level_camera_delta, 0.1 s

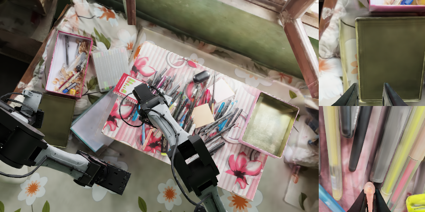R -16 1103 163, 1 100 -2, 92 -2 -40, 9. L -493 1106 195, -17 92 36, 96 24 -16, 27. Camera 1126, 0 98 20, 100 0 0

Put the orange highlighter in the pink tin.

R519457503500500500491 L500500500500500500501
